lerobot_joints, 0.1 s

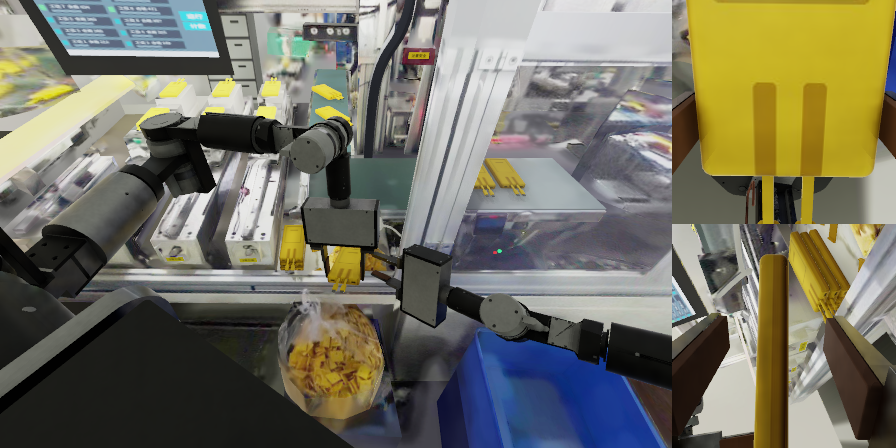R joints -10 104 -23 -69 -38 9 -128, 575 196 176, 22 93 -29, -29 -23 -93, 41. L joints 1 66 -6 -103 -99 87 -100, 500 239 200, -12 -17 -98, 35 -93 11, 68. Torso joints 480. Base. Head 32 42. Camera 120 29 729, 63 39 -67, 53 -85 1
{"right_j1.pos": -9.8, "right_j2.pos": 103.8, "right_j3.pos": -23.2, "right_j4.pos": -68.8, "right_j5.pos": -37.5, "right_j6.pos": 9.4, "right_j7.pos": -128.2, "right_grip.pos": 55, "left_j1.pos": 0.6, "left_j2.pos": 66.2, "left_j3.pos": -5.8, "left_j4.pos": -103.1, "left_j5.pos": -99.4, "left_j6.pos": 87.4, "left_j7.pos": -99.8, "left_grip.pos": 92, "t1.pos": 479.5, "forward.pos": 0.0, "left.pos": 0.0, "turn_left.pos": 0.0, "pan.pos": 31.9, "tilt.pos": 41.9}

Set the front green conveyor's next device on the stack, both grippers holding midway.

{"right_j1.pos": -11.5, "right_j2.pos": 106.1, "right_j3.pos": -21.9, "right_j4.pos": -64.2, "right_j5.pos": -38.9, "right_j6.pos": 7.2, "right_j7.pos": -128.2, "right_grip.pos": 55, "left_j1.pos": 0.6, "left_j2.pos": 66.2, "left_j3.pos": -5.8, "left_j4.pos": -103.1, "left_j5.pos": -99.4, "left_j6.pos": 87.4, "left_j7.pos": -99.8, "left_grip.pos": 75, "t1.pos": 479.5, "forward.pos": 0.0, "left.pos": 0.1, "turn_left.pos": 0.0, "pan.pos": 31.8, "tilt.pos": 41.8}
